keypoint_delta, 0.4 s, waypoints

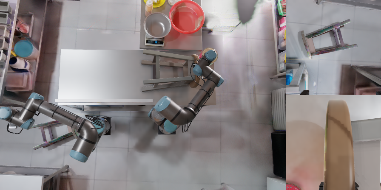R 526 1661 485, -1 100 0, -100 -1 -2, 34. L -813 1519 68, -20 98 -1, -98 -20 -1, 88. Camera 2736, 4 99 15, 100 -4 0

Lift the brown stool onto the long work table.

R508507500461500500529500501 L500500500500500500500500500
